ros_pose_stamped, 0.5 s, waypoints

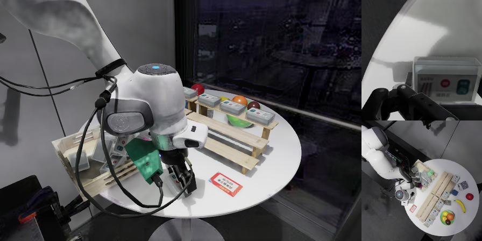R 480 -182 11, 13 -2 -99, 22 97 1, 76. Camera 200 -490 453, 60 64 -49, 73 -69 -1
pose: {position: {x: 0.4797, y: -0.1825, z: 0.0112}, orientation: {x: 0.113, y: 0.991, z: -0.004, w: 0.065}}
gripper: {position: 0.0765}

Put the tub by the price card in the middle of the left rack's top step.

pose: {position: {x: 0.5307, y: -0.1133, z: 0.1568}, orientation: {x: 0.076, y: 0.995, z: -0.005, w: 0.063}}
gripper: {position: 0.0369}
